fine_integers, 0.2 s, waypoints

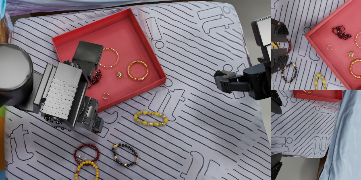R 410 -248 173, 58 1 -82, 15 -98 9, 82. L 346 127 113, 0 0 -100, -42 -91 0, 13. Camera 160 40 869, 31 -6 -95, -18 -98 0
40991,-24798,17347,29398,2632,9335,8240,34638,12667,11257,30653,-6752,26,1308

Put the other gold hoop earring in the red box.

40983,-24801,17341,29390,2626,9327,8238,30859,14794,9286,30074,-9268,-3,1170
